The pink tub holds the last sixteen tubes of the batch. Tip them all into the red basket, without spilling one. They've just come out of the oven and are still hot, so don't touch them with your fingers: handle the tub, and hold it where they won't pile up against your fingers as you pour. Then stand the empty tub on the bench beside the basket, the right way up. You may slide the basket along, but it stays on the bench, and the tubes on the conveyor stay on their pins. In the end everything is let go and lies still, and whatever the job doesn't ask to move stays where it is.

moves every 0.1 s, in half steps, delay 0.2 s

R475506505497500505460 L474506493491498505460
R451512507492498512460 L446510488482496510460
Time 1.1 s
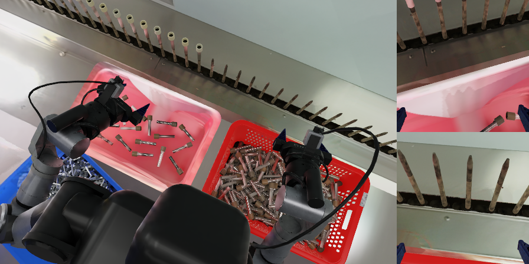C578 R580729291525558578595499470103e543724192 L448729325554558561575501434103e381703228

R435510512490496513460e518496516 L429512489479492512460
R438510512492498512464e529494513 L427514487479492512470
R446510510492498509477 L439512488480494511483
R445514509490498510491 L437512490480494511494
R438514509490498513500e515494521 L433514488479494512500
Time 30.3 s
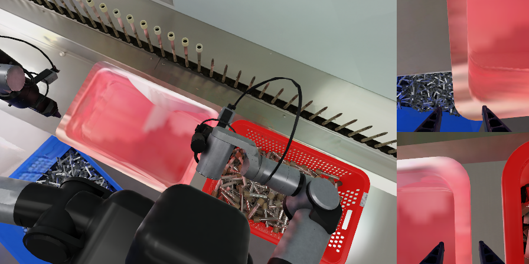C578 R511748295503591540588516456033e566686240 L374746313510599496589490455038e365658256

hold
hold
hold
hold
hold
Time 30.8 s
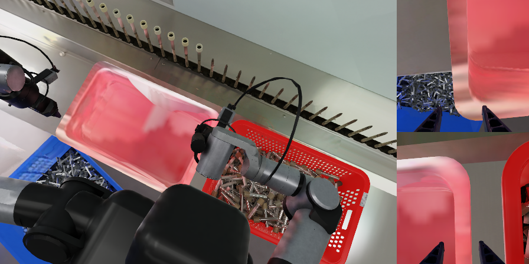C578 R511748295503591540588516456033e566686240 L374746313510599496589490455038e365658256

done
